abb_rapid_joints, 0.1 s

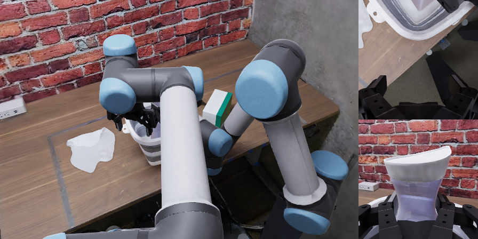R joints -151 -61 133 -249 -104 1, 465 91 251, 96 26 -5, 26 -97 0, 49. L joints -205 -116 116 -90 -91 18, 332 240 305, 0 -1 -100, -68 -73 1, 85. Camera -275 408 958, 63 -33 -70, -47 -88 -1
T_ROB_R: MoveAbsJ [-151.2,-60.6,132.9,-249.2,-103.8,0.6], vmax, fine, tool0;
T_ROB_R: g_MoveTo 48.6;
T_ROB_L: MoveAbsJ [-204.8,-116.0,115.7,-89.7,-90.8,17.9], vmax, fine, tool0;
T_ROB_L: g_MoveTo 84.9;

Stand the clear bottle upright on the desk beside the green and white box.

T_ROB_R: MoveAbsJ [-151.3,-60.7,132.8,-249.0,-103.7,0.6], vmax, fine, tool0;
T_ROB_R: g_MoveTo 8.7;
